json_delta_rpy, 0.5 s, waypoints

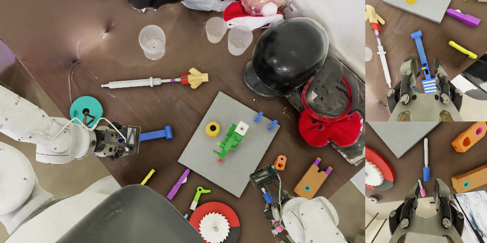R 368 -195 51, 2 18 -98, 95 -32 -4, 34. L 216 205 70, 50 -41 -76, -76 -62 -17, 36. Camera 203 -3 1264, 13 12 -98, 69 -72 0

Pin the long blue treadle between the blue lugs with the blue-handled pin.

{"right": {"position": {"x": -0.2, "y": 0.0, "z": 0.0}, "grip": 0.27}, "left": {"position": {"x": -28.5, "y": 43.6, "z": -16.1}, "rotation": {"roll": -10.6, "pitch": 3.5, "yaw": 13.5}}}
